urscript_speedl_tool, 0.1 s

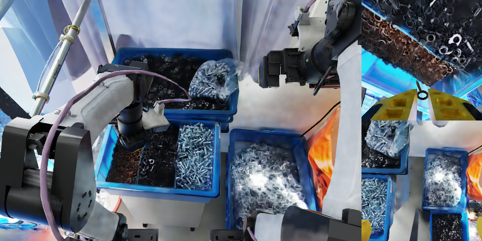R 230 386 358, 2 88 48, 100 -2 0, 94. L -129 606 325, -11 99 -4, 52 3 -85, 10. Camera 710, 0 83 55, 100 0 0

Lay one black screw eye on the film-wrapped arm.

speedl(in_tool([0.000, 0.000, 0.000, 0.00, 0.00, 0.00]), a=5) # right
rq_move(0) # right
speedl(in_tool([-0.089, -0.096, 0.013, 0.08, -0.20, 0.65]), a=5) # left
rq_move(242) # left
